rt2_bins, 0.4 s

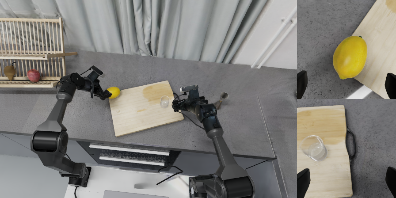R 341 -193 145, 63 19 -75, 28 -96 0, 99. L 390 229 121, 44 -34 -83, -61 -79 0, 97. Camera -126 -37 883, 53 3 -85, 9 -100 2

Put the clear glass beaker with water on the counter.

0 126 152 122 128 128 143 1 128 128 128 128 128 128 1
